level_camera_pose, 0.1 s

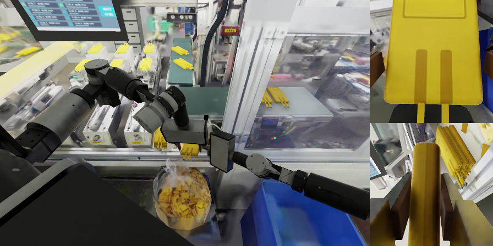R 63 566 511, -68 29 68, 4 93 -35, 17. L 23 525 435, 16 96 23, 98 -12 -18, 74. Base. Head 32 42. Camera 729, 1 67 74, 100 -1 0
R516641378432529568504593465017 L506631359516596523598488482074 B500500500 E500500

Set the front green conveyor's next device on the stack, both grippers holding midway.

R516641378432529568504593464008 L506631359516596525598489481053 E500499
